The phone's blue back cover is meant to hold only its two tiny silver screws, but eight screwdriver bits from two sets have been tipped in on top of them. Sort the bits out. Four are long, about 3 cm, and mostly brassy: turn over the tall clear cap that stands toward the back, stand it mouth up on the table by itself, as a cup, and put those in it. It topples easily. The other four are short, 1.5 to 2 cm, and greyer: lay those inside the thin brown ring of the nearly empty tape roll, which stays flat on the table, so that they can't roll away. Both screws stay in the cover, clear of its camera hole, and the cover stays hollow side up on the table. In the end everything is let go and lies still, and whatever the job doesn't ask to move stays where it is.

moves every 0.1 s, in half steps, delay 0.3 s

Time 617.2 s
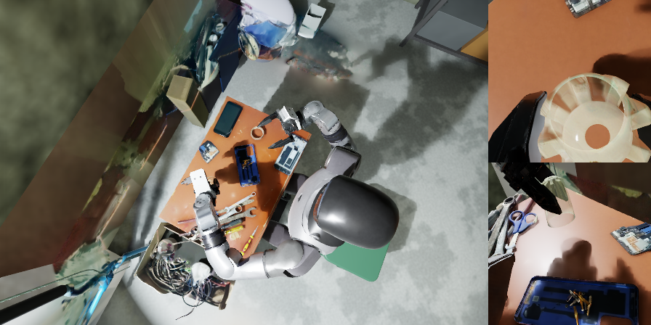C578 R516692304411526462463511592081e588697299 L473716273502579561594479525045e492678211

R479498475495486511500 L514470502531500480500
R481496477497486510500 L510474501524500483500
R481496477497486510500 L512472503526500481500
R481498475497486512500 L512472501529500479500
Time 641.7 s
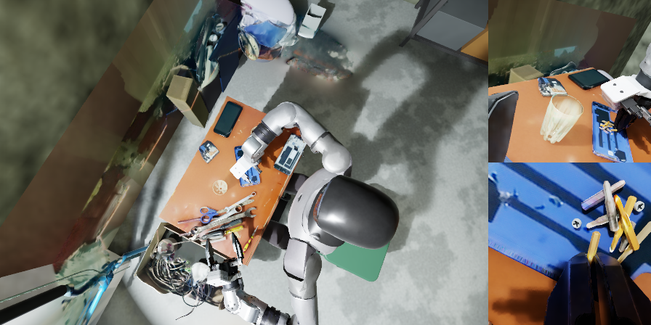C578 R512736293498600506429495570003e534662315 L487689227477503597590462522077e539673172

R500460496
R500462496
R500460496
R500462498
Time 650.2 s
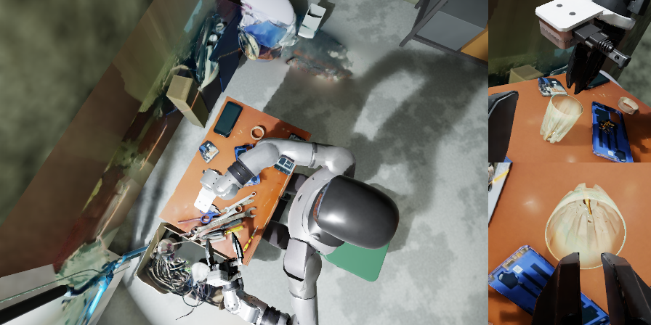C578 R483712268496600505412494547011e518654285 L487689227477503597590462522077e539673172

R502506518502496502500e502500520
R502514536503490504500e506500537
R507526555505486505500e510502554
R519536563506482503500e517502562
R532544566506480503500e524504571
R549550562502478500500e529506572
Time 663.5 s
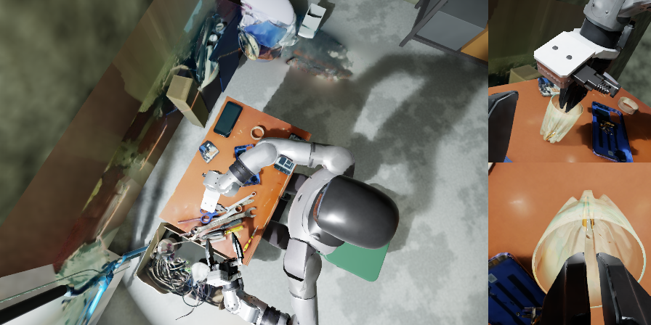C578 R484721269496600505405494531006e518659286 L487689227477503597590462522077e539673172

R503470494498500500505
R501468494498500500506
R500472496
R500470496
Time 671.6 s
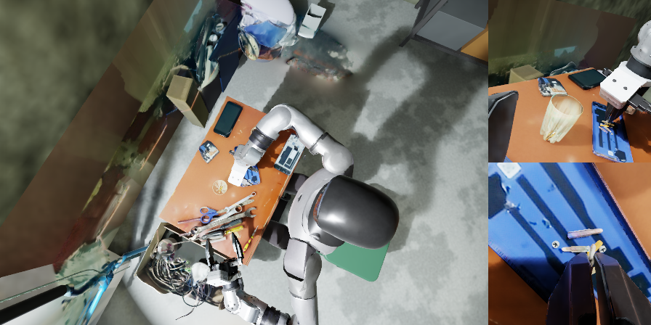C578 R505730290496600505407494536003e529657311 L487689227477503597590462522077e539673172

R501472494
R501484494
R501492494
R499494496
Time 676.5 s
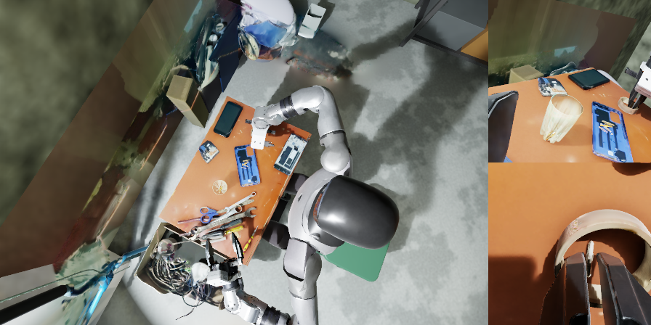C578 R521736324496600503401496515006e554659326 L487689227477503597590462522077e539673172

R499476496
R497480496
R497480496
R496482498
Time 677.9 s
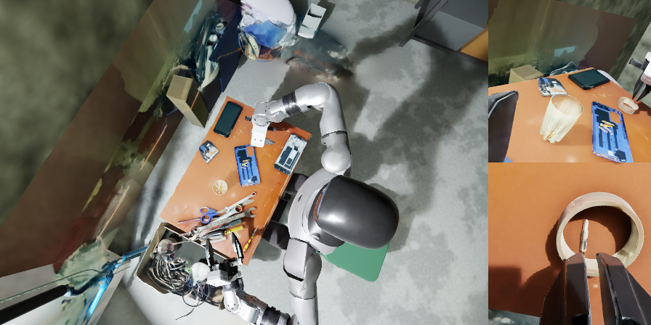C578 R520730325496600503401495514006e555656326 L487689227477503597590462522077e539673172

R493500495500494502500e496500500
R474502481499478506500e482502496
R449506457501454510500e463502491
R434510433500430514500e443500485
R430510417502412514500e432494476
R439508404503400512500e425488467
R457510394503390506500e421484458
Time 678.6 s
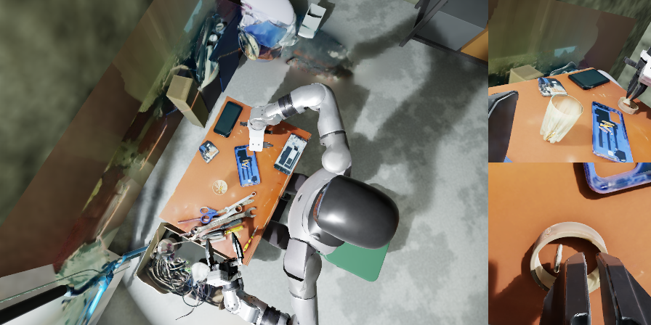C578 R512730318489599501401489491006e550655324 L487689227477503597590462522077e539673172

R480508403506388501500e425478451
R504510420511392493500e432474445
R521510442514402488500e443474443
R530510467516418484500e454476448
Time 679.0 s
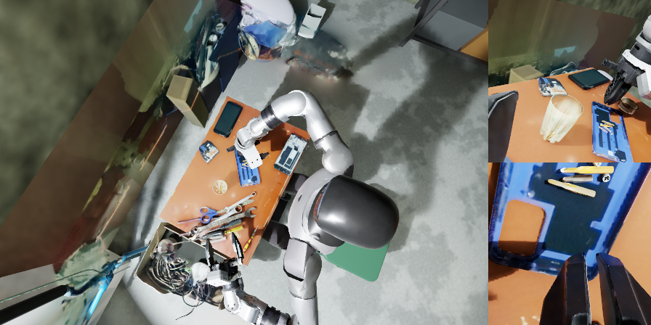C578 R500730299483598492428482433006e537653317 L487689227477503597590462522077e539673172

R531508492516438484500e469480458
R524506503512460487500e481488472
R515506510507482493500e492494487
R506504513504494497500
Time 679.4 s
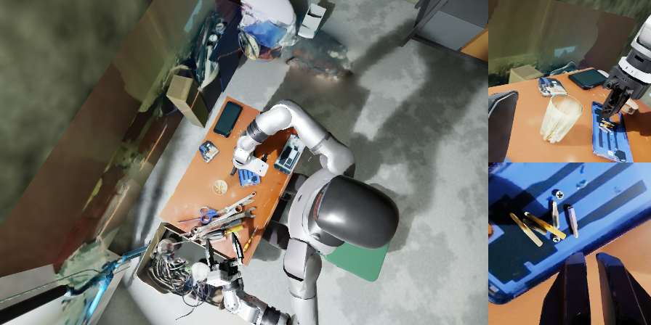C578 R502730290494600493471491405006e528649309 L487689227477503597590462522077e539673172

R503502510
R501502508
R501502508
R501502508
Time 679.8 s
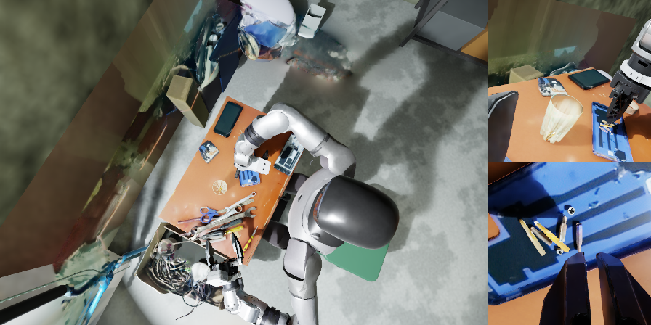C578 R504730291497600494479494402006e526647306 L487689227477503597590462522077e539673172

R501502506
R501502504
hold
hold
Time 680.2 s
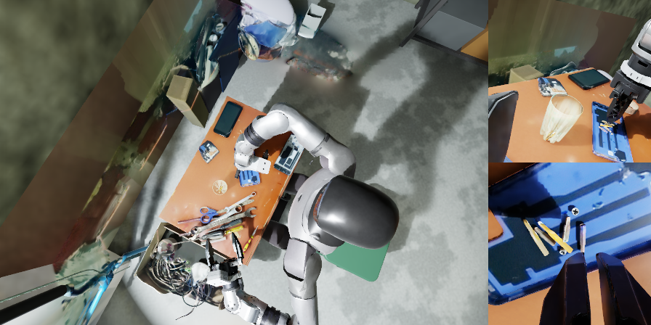C578 R504730292498600495479495402006e526647306 L487689227477503597590462522077e539673172

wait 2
R498502500
R498506500
R498508500
R502510500
R502510502
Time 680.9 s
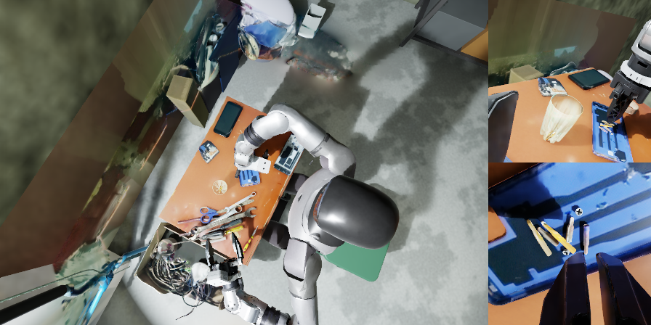C578 R504730292497600496479495402006e526648306 L487689227477503597590462522077e539673172

R500512502
R500512500
R500510500
R500510502
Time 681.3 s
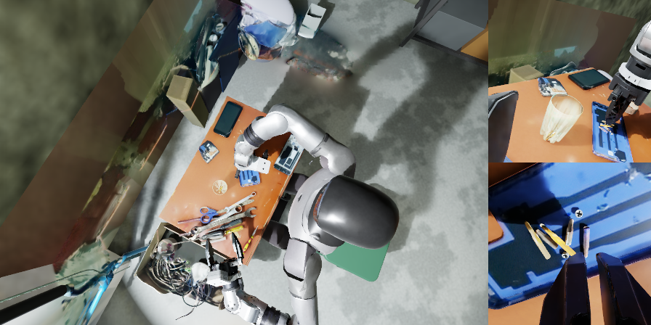C578 R504732292498600496480495402006e525649306 L487689227477503597590462522077e539673172

R502510502
R502512502
R500508500
R500506500
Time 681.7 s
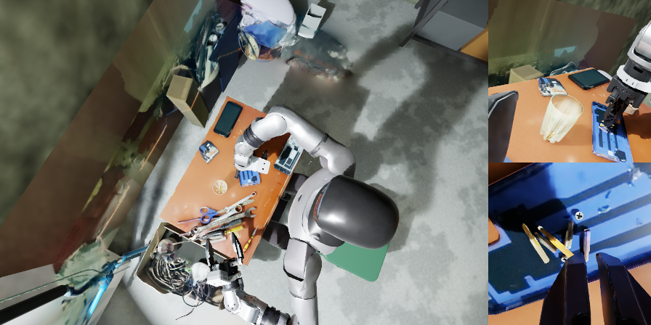C578 R504733292497600496480495402006e525650305 L487689227477503597590462522077e539673172

hold
hold
hold
hold
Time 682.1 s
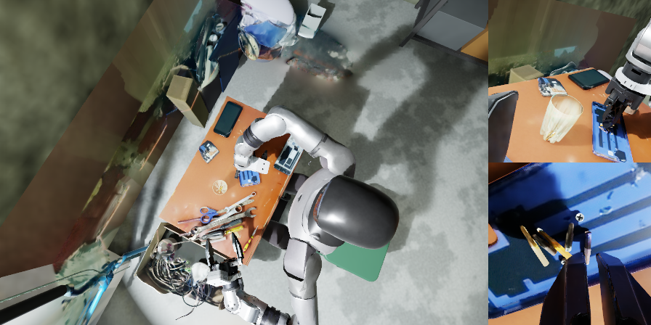C578 R503734292497600496480495402006e525651305 L487689227477503597590462522077e539673172

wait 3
R500502500
R500506500
R500508500
R500510500
R500508502
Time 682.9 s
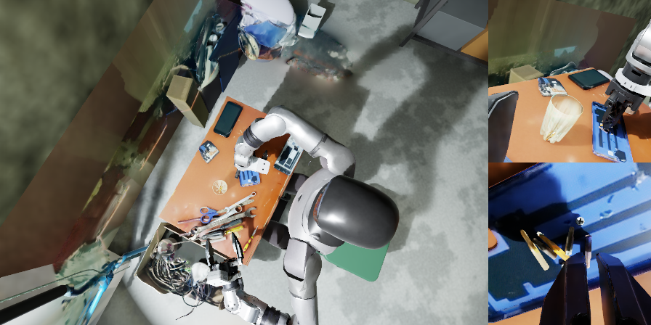C578 R504735292498600495479495402006e525651305 L487689227477503597590462522077e539673172

R498508502
R498506500
hold
R500502500500500500494
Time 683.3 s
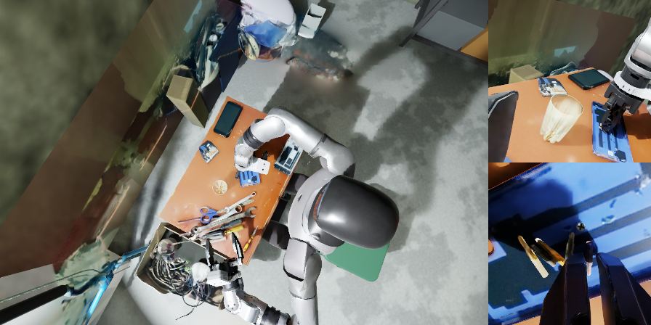C578 R504737292498600495479495402006e525652305 L487689227477503597590462522077e539673172

R502502500500500500494
hold
hold
R502494500
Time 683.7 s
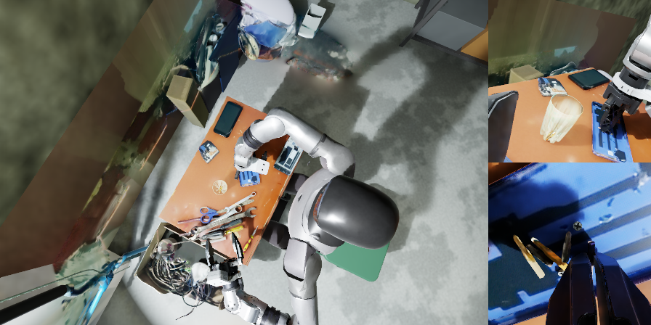C578 R503737292497600495479494402002e524652305 L487689227477503597590462522077e539673172

R502488500
R502476500
R500468498
R500474496
R501474492
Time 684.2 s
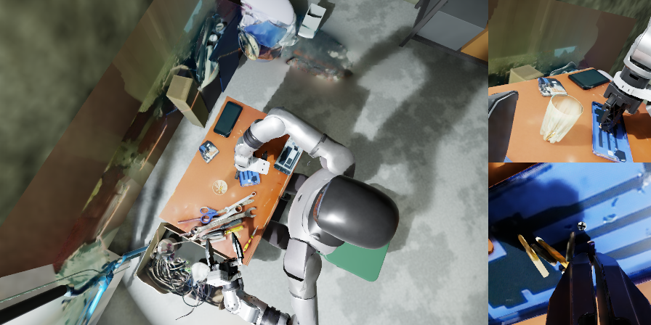C578 R503736293497600496480496402002e525651305 L487689227477503597590462522077e539673172

R499468492
R497462492
R499462490
R501462490
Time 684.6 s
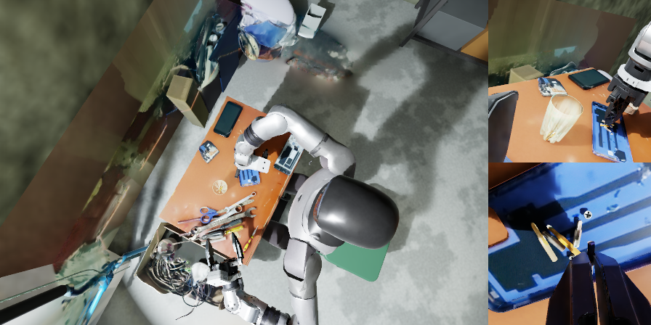C578 R504731293497600497479496402002e526648306 L487689227477503597590462522077e539673172

R501470492
R501482492
R499492492
R497492492
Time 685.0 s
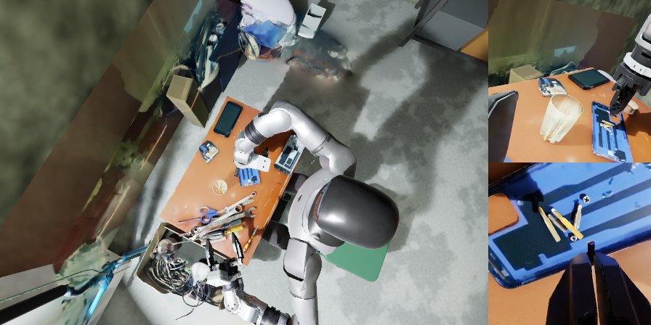C578 R504726293497600497479496402002e527644306 L487689227477503597590462522077e539673172

R497492492
R497494494
R497496494
R498498498
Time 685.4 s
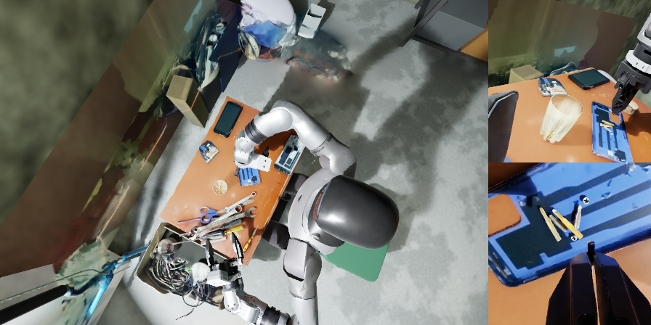C578 R504725293497600496479496402002e527644306 L487689227477503597590462522077e539673172

R498498500
hold
hold
R498500514500508500499e505502509
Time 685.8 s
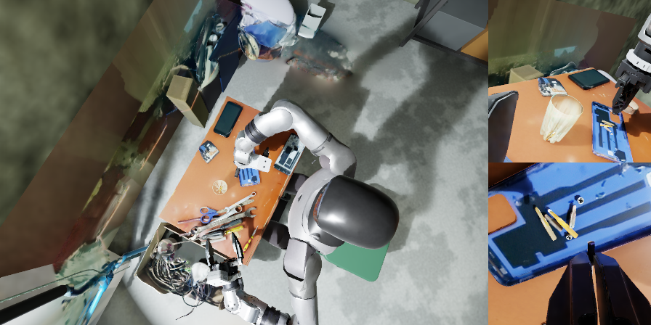C578 R504725292497600496479495402002e528644308 L487689227477503597590462522077e539673172

R500506552498530502499e522510531
R510514602496556501499e547522558
R532522647498574502499e570528573
R558524664502580498499e580528568
R572522650504570497499e576522552
R564518605505548495499e553516531
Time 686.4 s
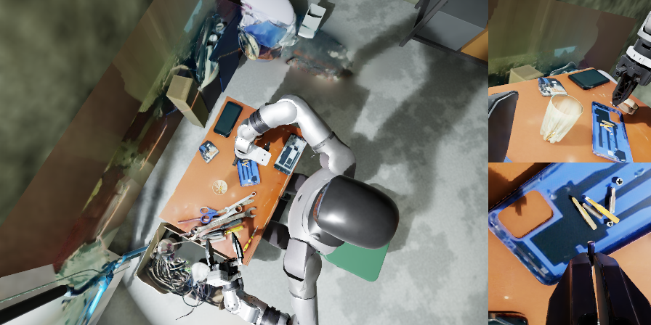C578 R506727307494600494452492413002e534646314 L487689227477503597590462522077e539673172

R536510553502522496499e525508513
R514504516502506498499
R507504505
R508504503
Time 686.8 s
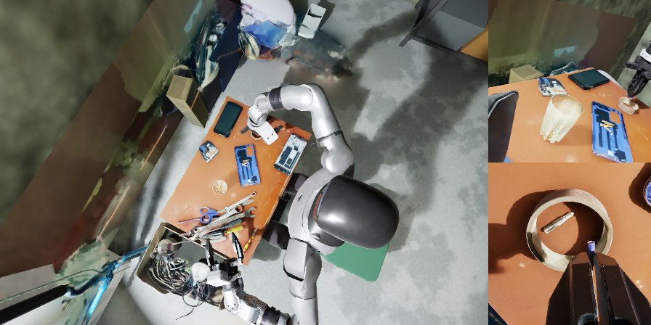C578 R517729327494600498426495433002e545649322 L487689227477503597590462522077e539673172

R506504503
R506504503
R506504501
R504502500
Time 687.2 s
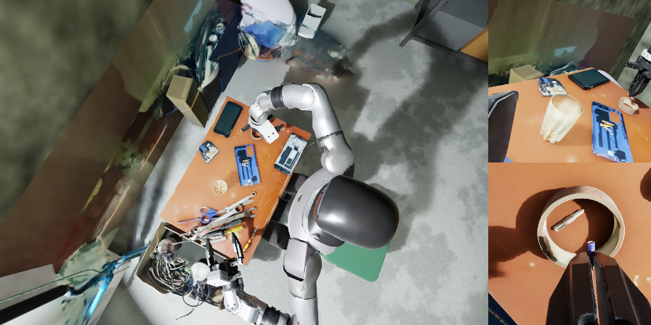C578 R517729327495600498425495434002e545649322 L487689227477503597590462522077e539673172

hold
hold
hold
R500510502
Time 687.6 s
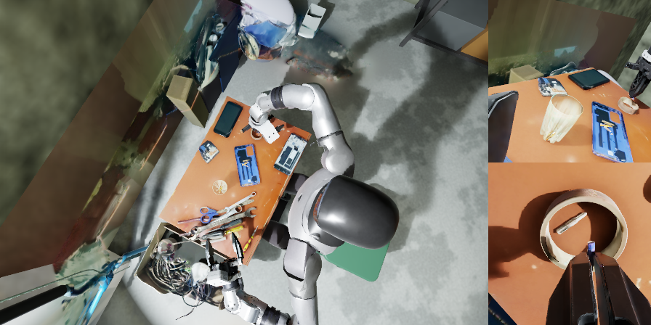C578 R517729327495600498425495434002e545649322 L487689227477503597590462522077e539673172

R500518502
R498522502
R496518503
R496512503
R496510503
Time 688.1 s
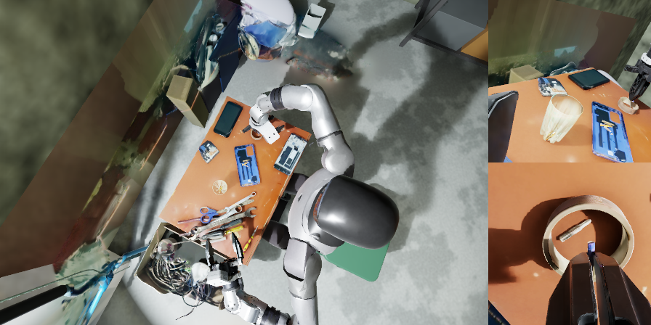C578 R518732327496600498425496434002e545651322 L487689227477503597590462522077e539673172

R496512501
R496510501
R496504501500500500514
R496500501500500500509
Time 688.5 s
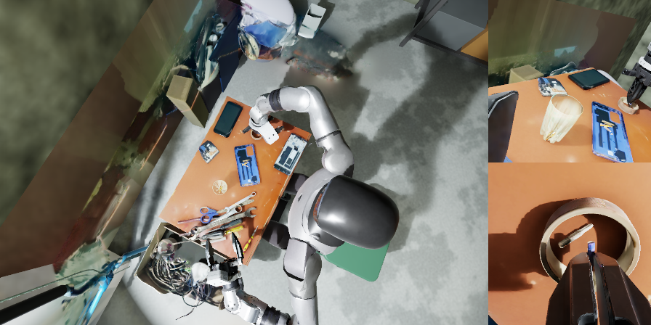C578 R518735327496600498425495434002e544652322 L487689227477503597590462522077e539673172

R498500500500500500505
hold
R500488498
R500476498
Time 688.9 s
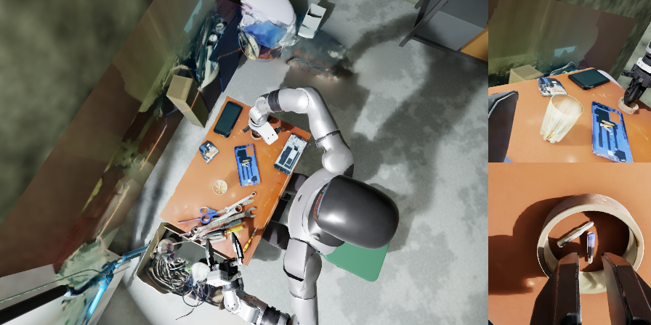C578 R517735328495600499425496434011e544653322 L487689227477503597590462522077e539673172

R499474496
R500478496
R500480496
R500484498
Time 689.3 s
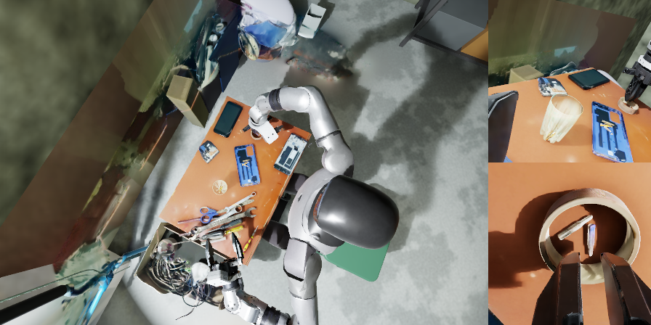C578 R517732328495600499426496433011e544651322 L487689227477503597590462522077e539673172

R500492496
R500498496
R498498498
hold
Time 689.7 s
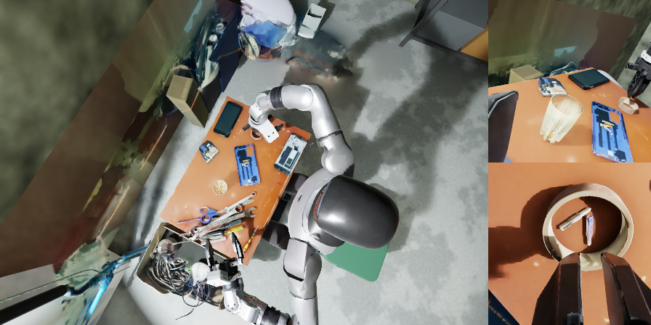C578 R517730328495600499426496433011e545650322 L487689227477503597590462522077e539673172

hold
hold
hold
hold
R490502481500494500500e492502497
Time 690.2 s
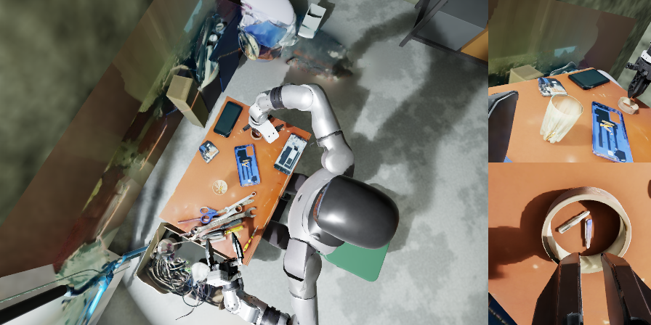C578 R517730327495600498425495433011e544650322 L487689227477503597590462522077e539673172

R470508432500474498500e473508489
R450510367500452498500e451516476
R447506326500440500500e440522464
R461498326500442504500e444522463
R476490366497458508500e461516471
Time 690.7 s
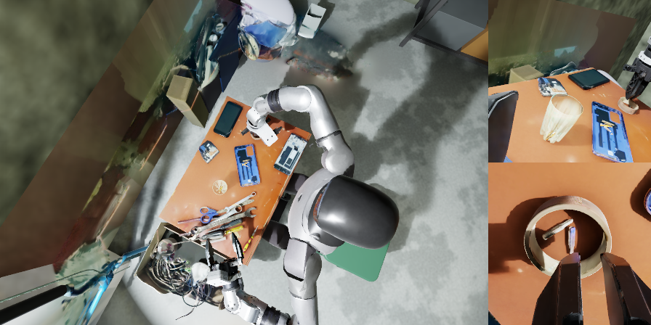C578 R512731314498600498439497421011e540651319 L487689227477503597590462522077e539673172

R487490428497480506500e484508486
R495494473498494504500
R497498490
R497498492
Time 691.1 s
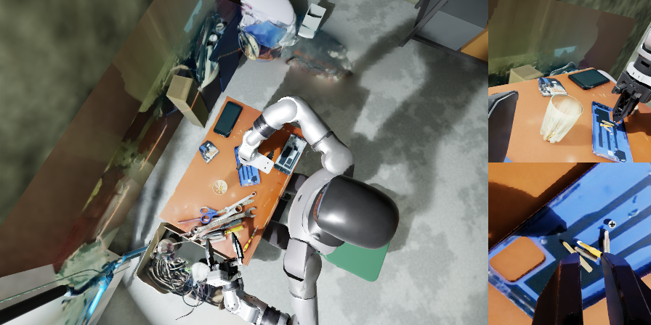C578 R508731294497600497457496410011e533654315 L487689227477503597590462522077e539673172

R499498494
R499500494
R499500494
hold
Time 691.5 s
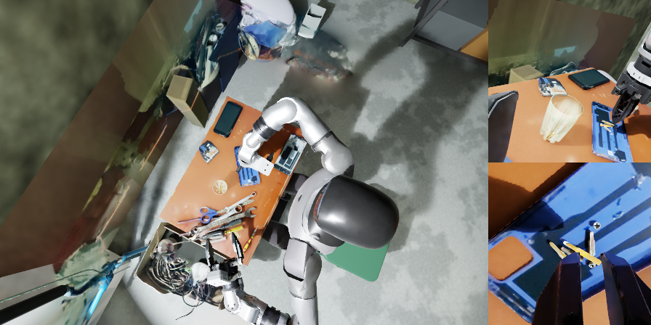C578 R508730294497600497458496409011e533654315 L487689227477503597590462522077e539673172

hold
hold
hold
hold
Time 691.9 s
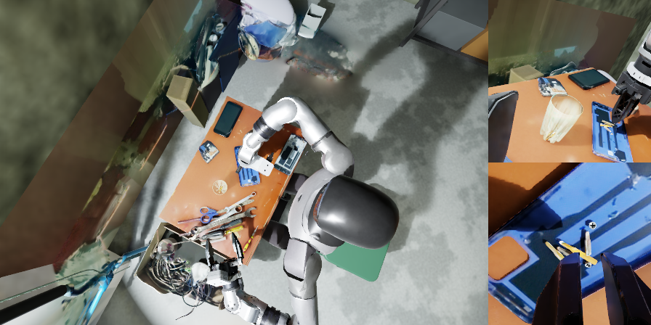C578 R507730293496600496458495409011e533654315 L487689227477503597590462522077e539673172

R500504500
R500506500
R500508502
R500508502
R500510504
R499510506
R499510506
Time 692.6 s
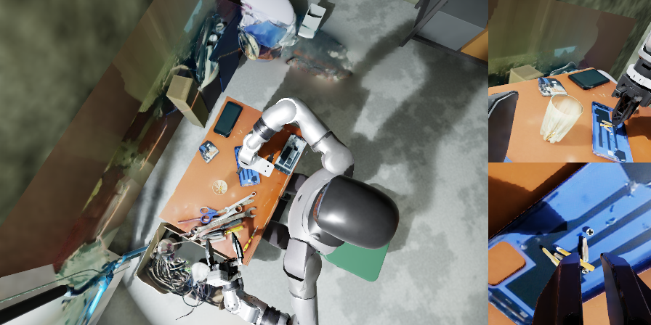C578 R508731293497600496459495409011e533655315 L487689227477503597590462522077e539673172

R501510506
R501510506
R501510506
R501510506
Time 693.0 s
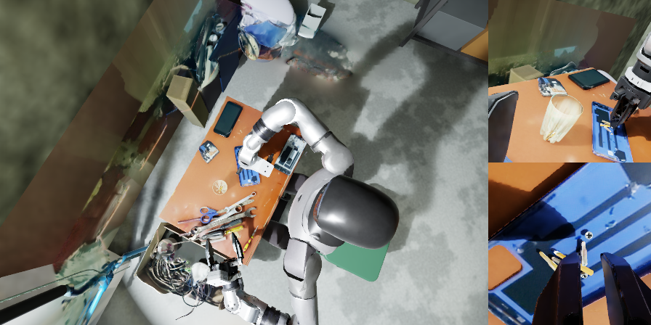C578 R508733293497600495459494409011e532656315 L487689227477503597590462522077e539673172

R501508506
R499506506
R499502506
R501502506
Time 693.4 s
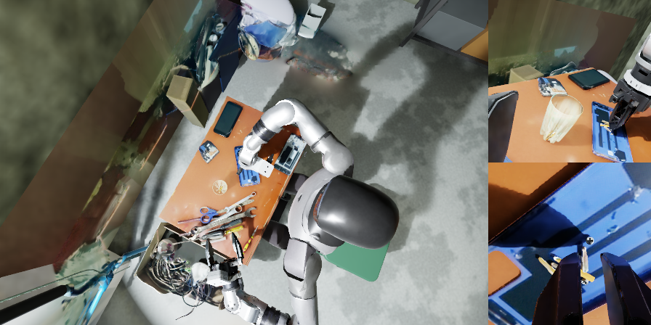C578 R508734293496600495459494409011e532657314 L487689227477503597590462522077e539673172

R501502504
R501502506
R501502504
hold
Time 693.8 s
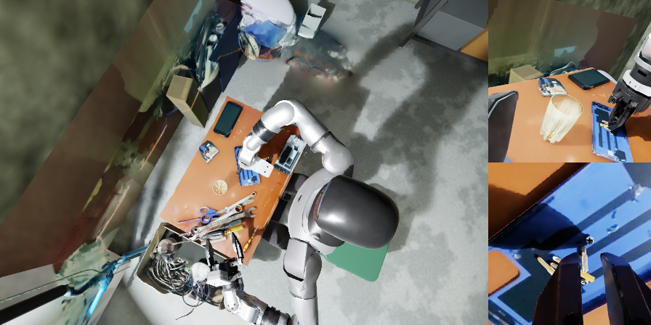C578 R508734293496600496459495409011e532657314 L487689227477503597590462522077e539673172

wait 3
R498502502
R496504500
R498508500
R500510498
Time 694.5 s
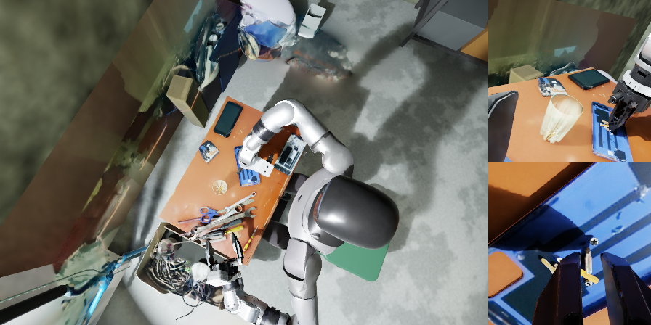C578 R508735293496600496458495409011e532657314 L487689227477503597590462522078e539673172

R500510500
R500510498
R500506498
R500504498
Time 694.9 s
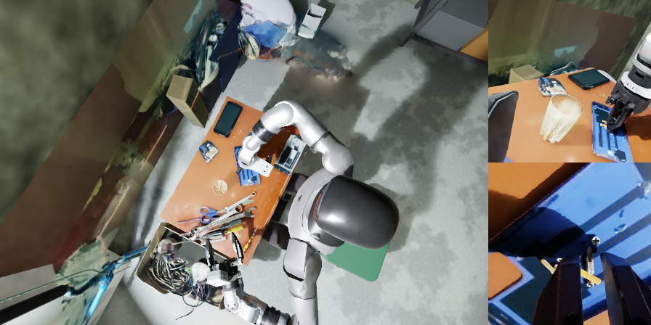C578 R507736294496600496458495409011e532658314 L487689227477503597590462522078e539673172

R498502498500498500490
R500502498500498500490
hold
hold
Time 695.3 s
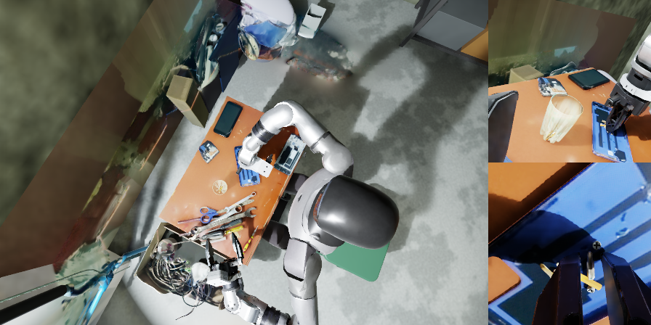C578 R507737293496600496458494409002e532658314 L487689227477503597590462522078e539673172

R502494498
R502488498
R500476500
R498468498
R499474494
R499474492
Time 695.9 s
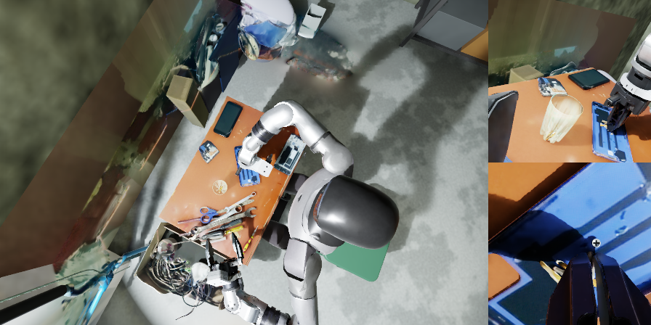C578 R507735294496600498459496409002e532657314 L487689227477503597590462522078e539673172

R499470494
R499462494
R499462492
R499462492
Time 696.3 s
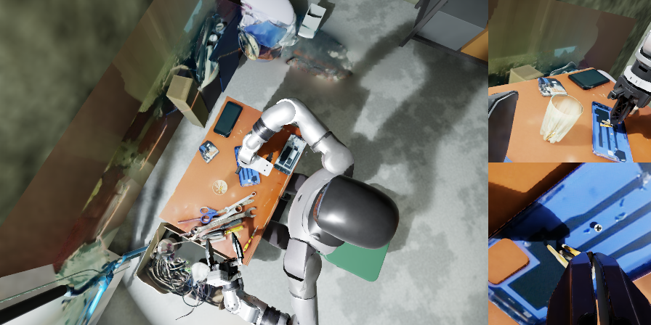C578 R507730295496600498458496409002e533654315 L487689227477503597590462522078e539673172

R499470492
R499482492
R499492492
R499494494
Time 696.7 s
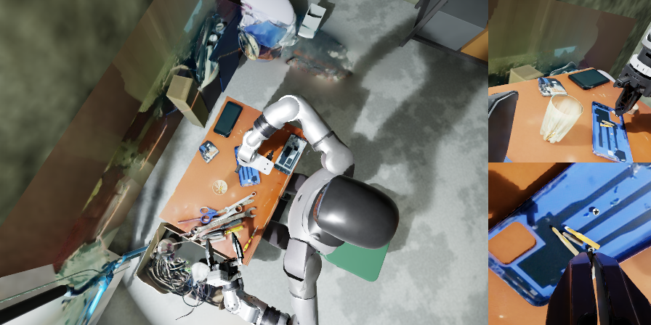C578 R507726295496600498458496409002e534651315 L487689227477503597590462522078e539673172

R497494494
R497494494
R497496496
R498496498
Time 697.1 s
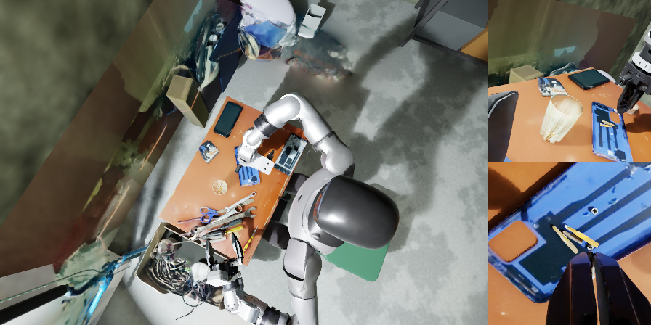C578 R507725294496600497458496409002e534651316 L487689227477503597590462522078e539673172

hold
hold
hold
hold
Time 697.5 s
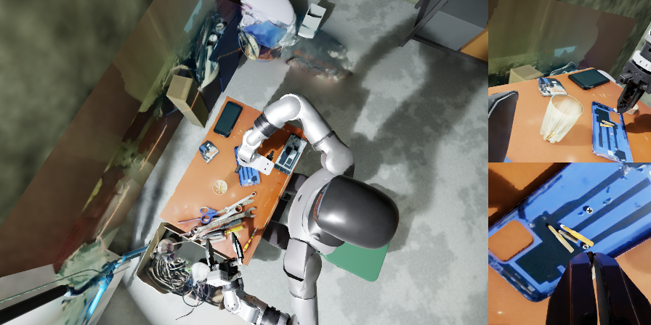C578 R507725294496600496458495409002e534650316 L487689227477503597590462522078e539673172

R496504514500500502499e503500504
R492512549499502506499e515500512
R496522600499504510499e530502522
R519530643503506504499e543502529
R551530659504508497499e547504530
R575524644505506489499e541504523
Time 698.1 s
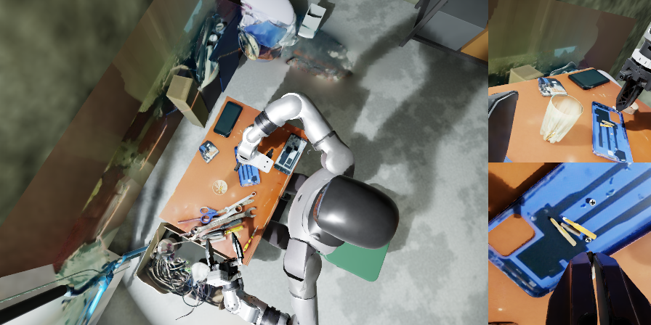C578 R506726303491599494457491410002e538650318 L487689227477503597590462522078e539673172

R570516605504506486499e530502516
R546510554503502490499e513502508
R521506523503502494499
R513506512
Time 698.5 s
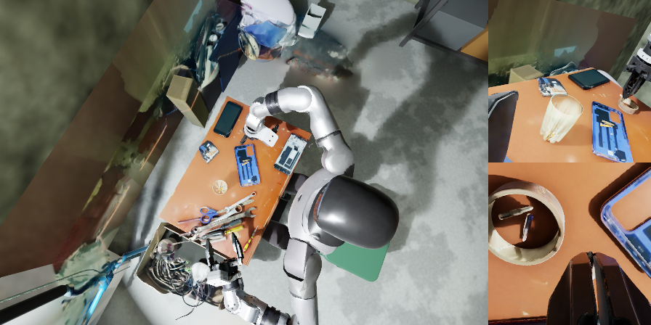C578 R515729324494600496453493412002e544650322 L487689227477503597590462522078e539673172

R507504507
R505504507
R505504507
R503502506
